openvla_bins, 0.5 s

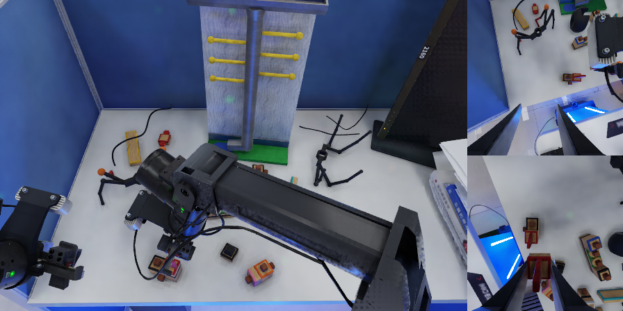R -101 164 612, -25 56 79, 30 -73 61, 31. L -274 151 508, 14 11 98, 97 20 -16, 50. Camera 703, 1 -65 -76

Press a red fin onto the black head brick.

91 146 143 126 127 128 0 128 128 128 128 128 128 146
